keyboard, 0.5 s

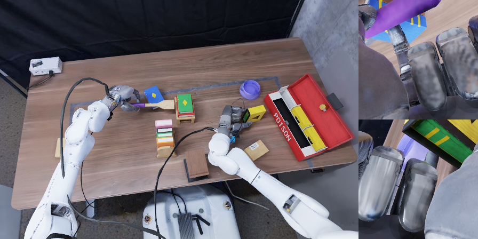R 308 981 495, 95 14 29, 30 0 -96, 52, tips -57 -134 241, -54 -196 241, -25 -147 137, -3 -149 134, 15 -155 126. L -179 930 522, 22 98 2, -14 1 99, 15, tips -67 155 224, -70 181 226, -35 153 129, -16 156 127, 5 164 120. Camera 1038, 0 90 44, 100 0 0

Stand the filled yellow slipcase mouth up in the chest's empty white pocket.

R> d1 z3 L> x15
